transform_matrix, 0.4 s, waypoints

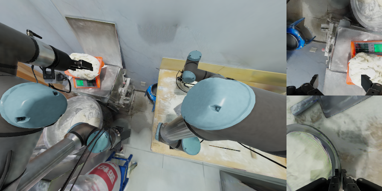R 509 -363 91, 3 -21 -98, -15 97 -21, 8. L 363 338 412, 46 0 -89, -1 100 0, 87. Camera 70 14 754, 39 1 -92, 2 -100 0
right matrix: -0.988 -0.152 0.034 0.509 -0.156 0.966 -0.206 -0.363 -0.002 -0.209 -0.978 0.091; gripper: 0.008
left matrix: -0.885 -0.008 0.465 0.363 -0.007 1.000 0.004 0.338 -0.465 0.000 -0.885 0.412; gripper: 0.087

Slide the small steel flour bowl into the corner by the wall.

right matrix: -0.987 -0.155 0.030 0.533 -0.158 0.966 -0.206 -0.258 0.003 -0.208 -0.978 0.089; gripper: 0.000
left gripper: 0.088
